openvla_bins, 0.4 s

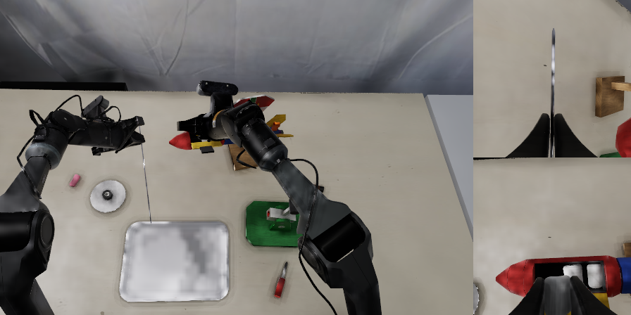R -73 -70 850, -39 -3 92, 92 -2 39, 18. L -247 -47 912, 50 4 86, 79 -43 -44, 2. Camera 926, 4 -48 -88

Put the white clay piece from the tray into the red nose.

123 127 135 128 128 128 37 128 128 128 128 128 128 0
